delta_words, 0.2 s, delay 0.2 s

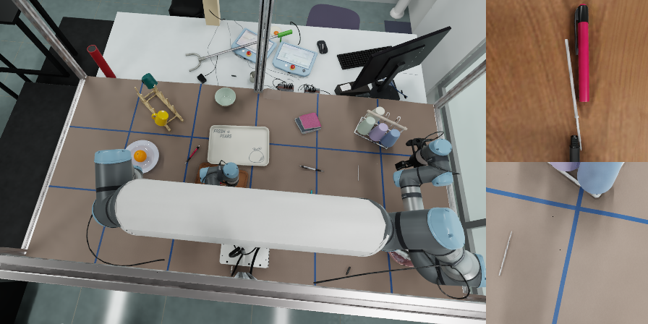R 866 1414 490, 5 100 3, 99 -5 11, 87. L -53 1631 448, 0 100 0, 22 0 98, 50. Camera 1650, 0 94 35, 100 -1 0

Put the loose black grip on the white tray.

L down 1 tipaway 0 close 4
